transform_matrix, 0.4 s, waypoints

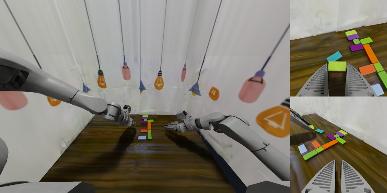R 363 -149 69, 51 57 -64, 75 -66 0, 15. L 391 136 62, 55 -15 -82, -26 -97 0, 54. Base. Camera -122 25 585, 89 0 -45, 0 -100 0
right matrix: 0.424 0.748 0.511 0.363 0.482 -0.664 0.572 -0.149 0.766 0.004 -0.642 0.069; gripper: 0.015
left matrix: 0.792 -0.261 0.552 0.391 -0.215 -0.965 -0.147 0.136 0.571 -0.003 -0.821 0.062; gripper: 0.054
base: 0.000 0.000 0.000

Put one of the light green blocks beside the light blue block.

right matrix: 0.425 0.747 0.511 0.363 0.482 -0.665 0.570 -0.149 0.766 0.004 -0.643 0.069; gripper: 0.016
left matrix: 0.817 -0.108 0.566 0.329 -0.086 -0.994 -0.065 0.123 0.570 0.005 -0.822 0.051; gripper: 0.044
